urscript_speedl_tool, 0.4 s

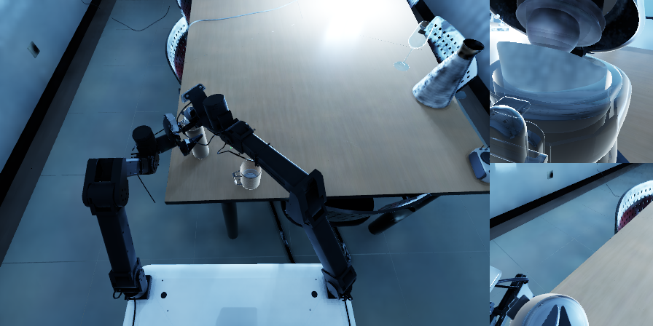R -173 639 594, -63 34 70, 74 -1 67, 0. L -183 745 592, 85 1 52, 52 -2 -85, 66. Camera 891, 0 86 52, 100 0 0

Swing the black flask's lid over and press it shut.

speedl(in_tool([-0.025, -0.035, 0.028, 0.00, -0.07, 0.00]), a=5) # right
rq_move(255) # right
speedl(in_tool([0.000, 0.000, 0.000, 0.00, 0.00, 0.00]), a=5) # left
rq_move(104) # left
